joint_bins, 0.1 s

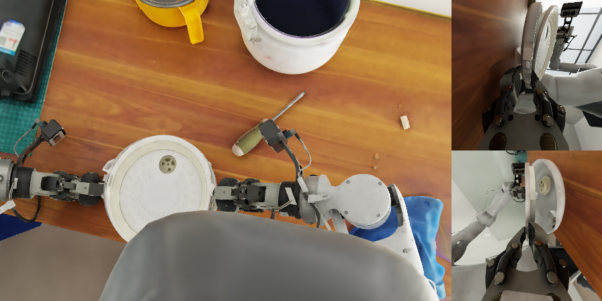R joints -82 -73 64 -94 -4 4 71, 265 54 127, -11 94 -32, 3 -32 -95, 5. L joints 83 -43 -55 -54 -49 -50 -81, 230 275 53, 14 -97 -20, 3 -20 98, 15. Camera 177 20 1048, 17 4 -98, 22 -98 0

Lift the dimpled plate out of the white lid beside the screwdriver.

127 134 134 121 132 133 133 0 128 128 128 128 128 128 128 0
